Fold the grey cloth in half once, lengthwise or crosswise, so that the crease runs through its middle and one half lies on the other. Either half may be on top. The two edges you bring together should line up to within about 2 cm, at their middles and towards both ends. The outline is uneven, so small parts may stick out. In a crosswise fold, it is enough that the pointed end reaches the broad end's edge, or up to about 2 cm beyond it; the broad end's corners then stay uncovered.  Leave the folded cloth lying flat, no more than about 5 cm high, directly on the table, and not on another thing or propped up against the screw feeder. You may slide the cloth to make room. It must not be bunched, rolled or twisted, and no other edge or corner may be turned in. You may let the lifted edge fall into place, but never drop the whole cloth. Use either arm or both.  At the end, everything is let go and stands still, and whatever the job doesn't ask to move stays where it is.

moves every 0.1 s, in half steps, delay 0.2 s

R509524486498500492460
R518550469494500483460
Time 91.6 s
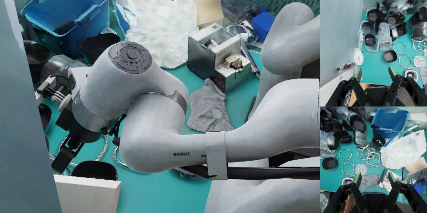C544 R509711584455588516534500594088e645666519 L450712429456588518535499594088e595665391

R525570457493498477460
R528578449492498473466
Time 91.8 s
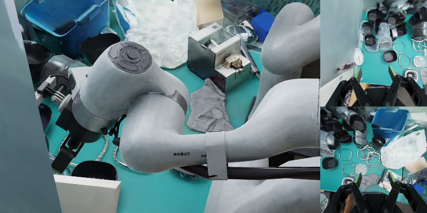C544 R510713584456588516533500594078e645666519 L450712429456588518535499594088e595665391

R526580443492500473482
R524576441490500474488
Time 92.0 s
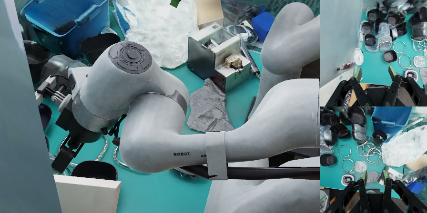C544 R512718581461591514532499595050e645666519 L450712429456588518535499594088e595665391

R524578441490500474500
R523578439488500472500
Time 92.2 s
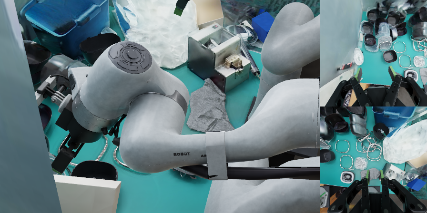C544 R515724578468594512532499595036e645666519 L450712429456588518535499594088e595665391

R521578440488502472500
R521578440488502472500
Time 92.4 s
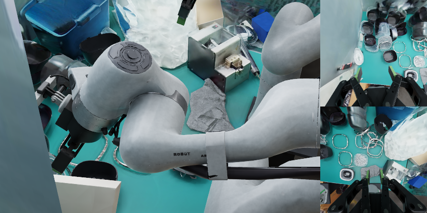C544 R517730574474596511531498595035e644665519 L450712429456588518535499594088e595665391

R521578440488502472500
R523578439488500472500
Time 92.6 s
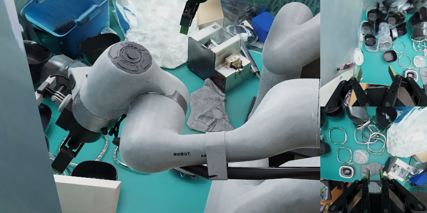C544 R519736571481598508531498595035e643664520 L450712429456588518535499594088e595665391

R525578437488500472500
R525578437490500472500
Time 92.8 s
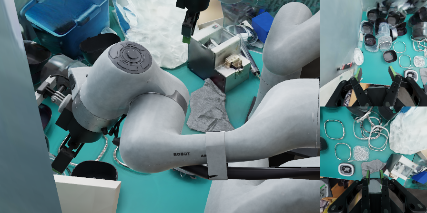C544 R521742567487599506531498595035e641662522 L450712429456588518535499594088e595665391

R525578437490502472500
R525578437489502470500
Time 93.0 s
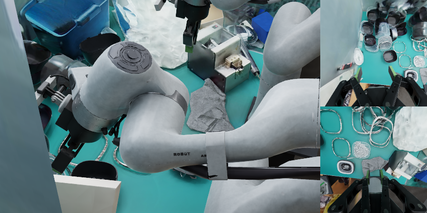C544 R523748563494600503530499595035e639659523 L450712429456588518535499594088e595665391

R525580439489502470500
R523580439490502472500
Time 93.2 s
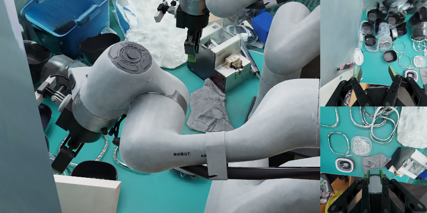C544 R526754560501600501529498596035e636656525 L450712429456588518535499594088e595665391

R521582440490502472500
R520584440490502472500
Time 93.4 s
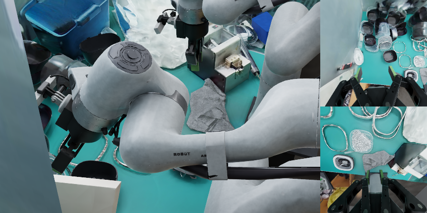C544 R528760556508600499529499596035e632653527 L450712429456588518535499594088e595665391

R520582440490502472500
R520584440490502472500
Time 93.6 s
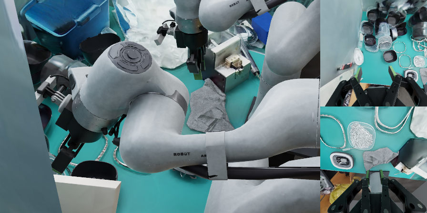C544 R530764553514599497529499596035e628650529 L450712429456588518535499594088e595665391

R519584438490500472500
R518580441490500474500
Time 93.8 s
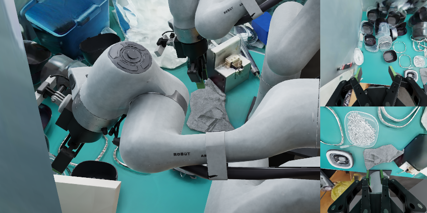C544 R533771549522597494528499596035e619646531 L450712429456588518535499594088e595665391

R510560453493502479500
R505550458494502483500
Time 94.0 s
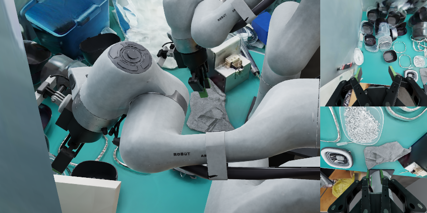C544 R535777545529595492528500596035e611642534 L450712429456588518535499594088e595665391

R500540463495504485500
R498536464495504487500
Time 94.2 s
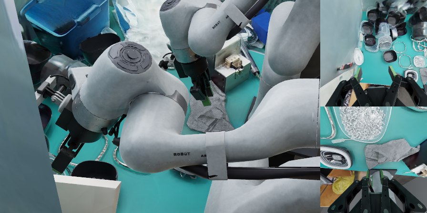C544 R538782542534594491527500596035e603640536 L450712429456588518535499594088e595665391

R497532466495502489500
R495528468498502490500
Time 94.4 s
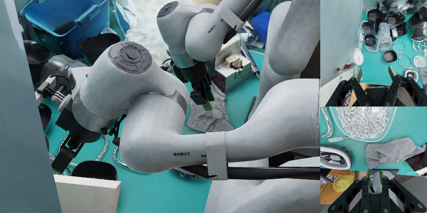C544 R539785541537592490527500596035e598639537 L450712429456588518535499594088e595665391

R494524473498502492500
R494522473498504492500
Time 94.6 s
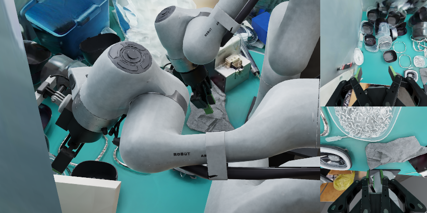C544 R539787539540591489527500596035e593639537 L450712429456588518535499594088e595665391

R494520475497504495500
R494520475497504495500
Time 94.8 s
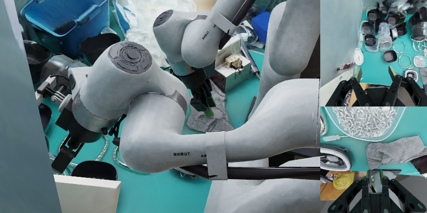C544 R540789538542590489527500596035e590639538 L450712429456588518535499594088e595665391

R494518475497502495500
R493514479
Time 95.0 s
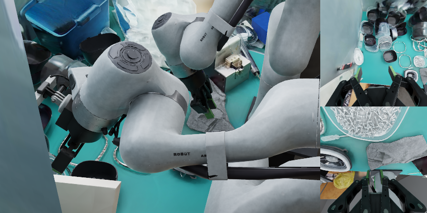C544 R540790537543589488527500596035e587639538 L450712429456588518535499594088e595665391

R490510482
R490506482
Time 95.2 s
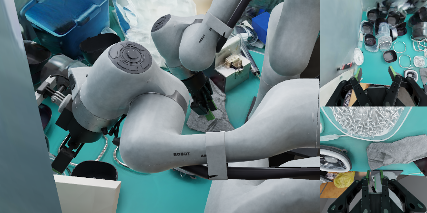C544 R540791537544589488527500596035e585639539 L450712429456588518535499594088e595665391

R488504484
R490502484
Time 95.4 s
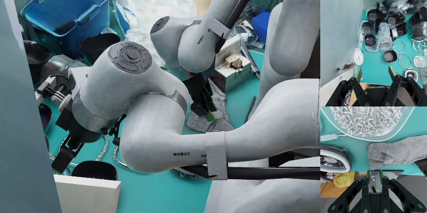C544 R541791537545588488527500596035e584639539 L450712429456588518535499594088e595665391

R490502484
R490502484
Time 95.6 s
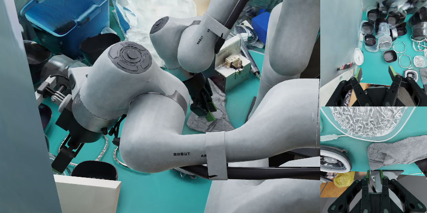C544 R540791536546588487527500596035e583639539 L450712429456588518535499594088e595665391

R490502484
R491502486
R493502487
R494504493
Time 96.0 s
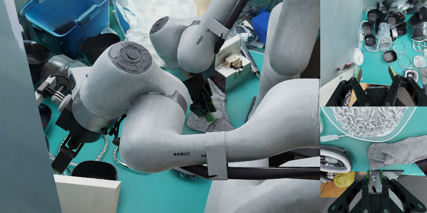C544 R540791536545588487527500596035e583639539 L450712429456588518535499594088e595665391

R497504495
R497504497
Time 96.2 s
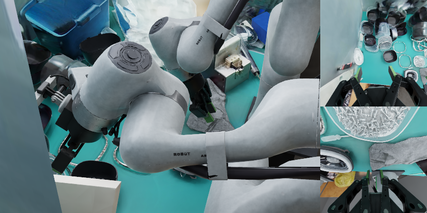C544 R540791535545588487527501596035e583639539 L450712429456588518535499594088e595665391

R497502497
R497502497
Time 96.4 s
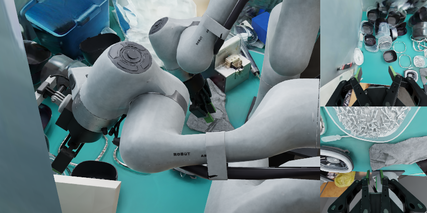C544 R540792535545588487527501596035e583639539 L450712429456588518535499594088e595665391

R497502497
R497502497
R497502497
R497502497
R497502497
hold
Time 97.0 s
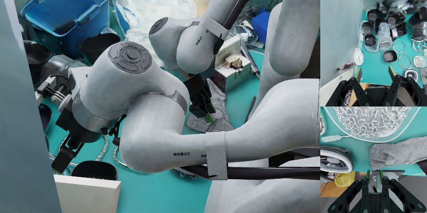C544 R540792535545588487527501596035e582639539 L450712429456588518535499594087e595665391

hold
hold
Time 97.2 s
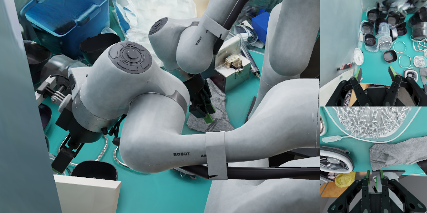C544 R539792535545588487528501596035e582639539 L450712429456588518535499594087e595665391

hold
hold
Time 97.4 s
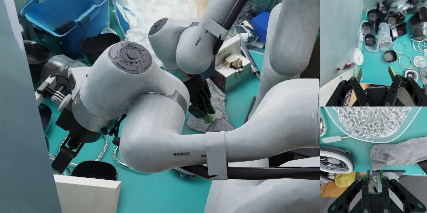C544 R539792535545588487528500596035e582639539 L450712429456588518535499594087e595665391

hold
R500516498
R499530496
R501538496
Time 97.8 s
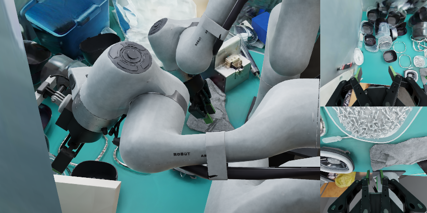C544 R539792534545588487528500596035e581639539 L450712429456588518535499594087e595665391

R505534497
R505530497
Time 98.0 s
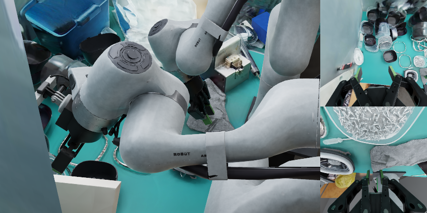C544 R538794534544589487528501596035e580639539 L450712429456588518535499594087e595665391

R503526497
R500522498
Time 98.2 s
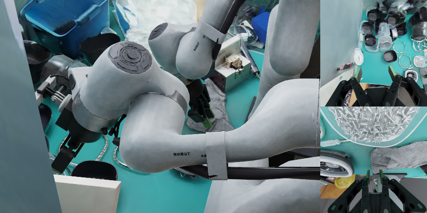C544 R539796534545588487528500596035e576640540 L450712429456588518535499594087e595665391

R499520496
R499520496
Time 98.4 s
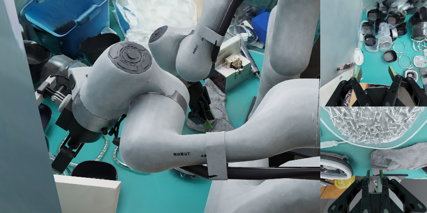C544 R539798534545588487528500596035e573640540 L450712429456588518535499594087e595665391

R499520496
R500518498500502500500
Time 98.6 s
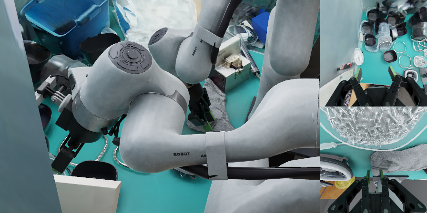C544 R539800534545588487528500596035e571640540 L450712429456588518535499594087e595665391

R500512498
R500506500
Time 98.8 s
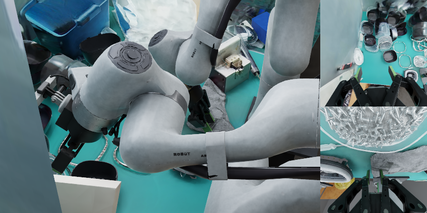C544 R539801533545588487528500596035e569641540 L450712429456588518535499594087e595665391

hold
hold
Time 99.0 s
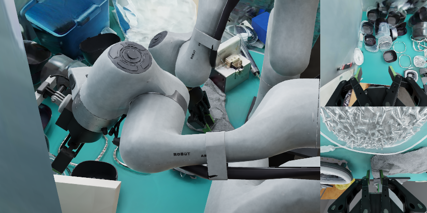C544 R539802533545588486529500596035e568641541 L450712429456588518535499594087e595665391

hold
hold
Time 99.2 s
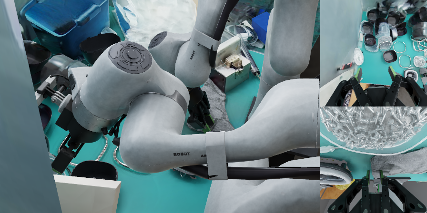C544 R539802533545588486529500596035e567641541 L450712429456588518535499594087e595665391

R500500502500500500465
R500500502500500500465
R500500502500500500466
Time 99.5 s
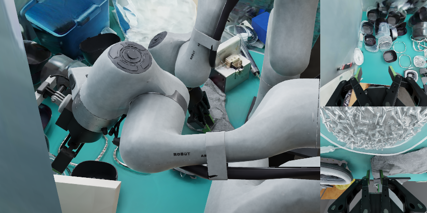C544 R539802533545588486529500596035e567641541 L450712429456588518535499594087e595665391

R500500502500500500483
R500500502500500500491
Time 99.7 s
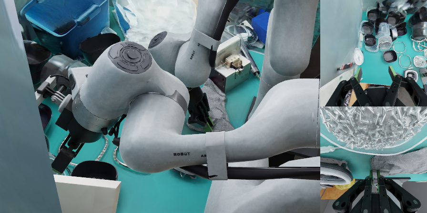C544 R539802533545588486529500596013e567641541 L450712429456588518535499594087e595665391

R500500502500500500491
R500500502500500500491
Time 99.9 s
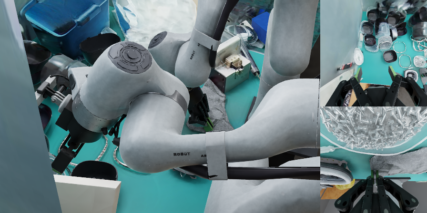C544 R539802533545588486529500596009e567641541 L450712429456588518535499594087e595665391

R500500502
R500500502
R500500502
R500500502
R500500502
R500500502
R500500502
R500500502
R501480504500500498492
R501460506499498494492
R501440512499498488492
R498424519498496482492
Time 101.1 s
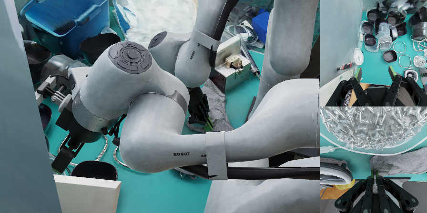C544 R539802533545588486529500596009e567641541 L450712429456588518535499594087e595665391

R498416527500492480492
R499414531499488478492
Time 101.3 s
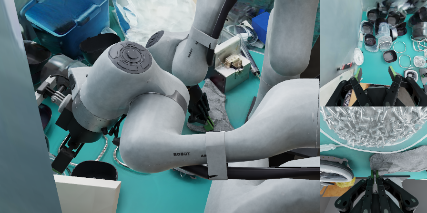C544 R539800533549586485529500596009e568641541 L450712429456588518535499594087e595665391

R506424507500486480492
R512436479500486482492
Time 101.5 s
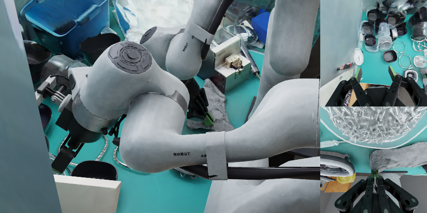C544 R539795533554583484528500596009e570641541 L450712429456588518535499594087e595665391

R518446451501486485492
R523452429503484487492
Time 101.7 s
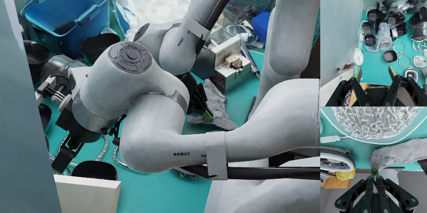C544 R538790533558580484526500597009e570641541 L450712429456588518535499594087e595665391

R519462438502488491492
R515454466494486491492
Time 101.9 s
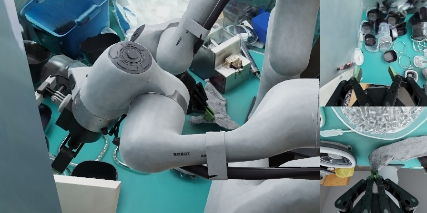C544 R539787530562577486523499597009e571641540 L450712429456588518535499594087e595665391

R511446495484486491492
R507438533471482490492
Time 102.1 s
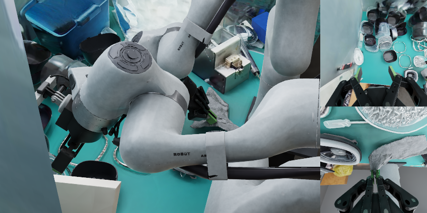C544 R540786525564576489519498598009e571641539 L450712429456588518535499594087e595665391

R502434563463480490492
R502444563468484493492
